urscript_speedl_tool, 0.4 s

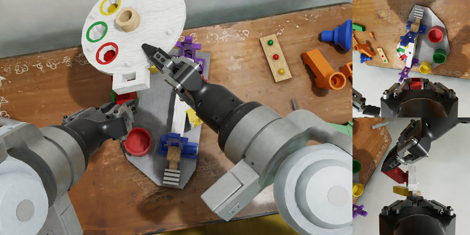R -49 543 221, -63 38 68, -35 -92 18, 8. L -88 621 168, 30 79 54, -93 36 0, 25. Camera 864, -2 97 23, 100 2 0

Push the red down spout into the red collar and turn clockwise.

speedl(in_tool([-0.001, -0.004, -0.001, 0.00, 0.00, 0.00]), a=5) # right
rq_move(255) # right
speedl(in_tool([-0.006, 0.001, -0.006, 0.00, 0.00, 0.00]), a=5) # left
rq_move(255) # left
